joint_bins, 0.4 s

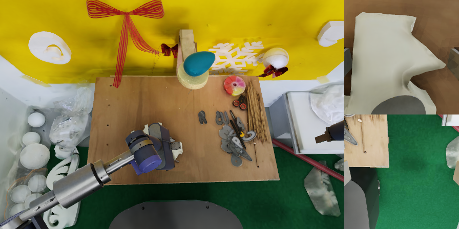R joints 119 -69 -68 -106 13 139 -5, 421 -471 285, 2 0 -100, 3 -100 0, 90. L joints 57 95 -42 -63 -30 67 24, 438 6 34, 6 -37 -93, -99 -15 -1, 84. Camera 271 34 899, 35 -3 -94, -2 -100 2

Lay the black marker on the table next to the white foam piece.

128 128 128 128 128 128 128 254 118 126 137 108 131 173 97 234
